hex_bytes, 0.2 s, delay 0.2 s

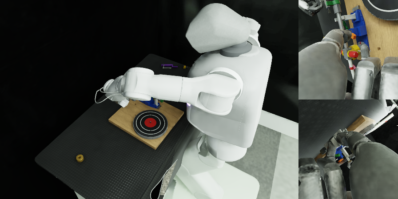R 302 1036 1093, -40 71 -58, 82 -1 -57, 7, tips -38 -89 191, -35 -101 190, -21 -77 97, -3 -80 91, 17 -87 79. L -65 936 919, 77 63 10, -60 68 42, 29, tips -44 82 195, -42 117 195, -20 80 101, 0 82 92, 19 85 84. Camera 1086, 1 71 70, 100 -1 0

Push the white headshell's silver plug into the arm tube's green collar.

805800805800800800FFF800800800800800800800800800800800800800800800800800800800800800AE7800800800800800800800800800800800800800800800
